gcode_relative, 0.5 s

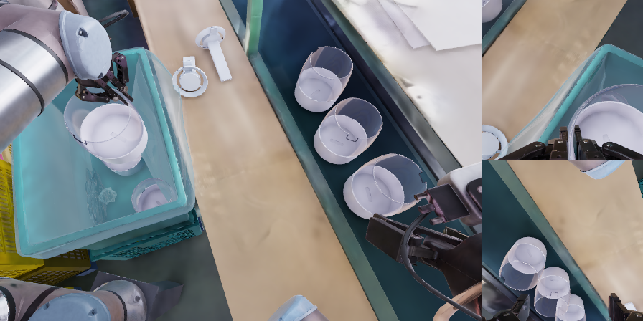R 256 -193 415, 48 -1 -88, -2 100 -2, 88. L 460 350 243, 3 -32 -95, -90 40 -17, 9. Camera 150 31 740, 41 3 -91, 22 -97 6

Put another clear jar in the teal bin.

T1 G91 G1 X0.0 Y0.0 Z0.0 A0.0 B0.0 C0.0 S87.6
T2 G91 G1 X-51.1 Y38.2 Z-46.4 A0.7 B0.4 C-3.0 S0.0
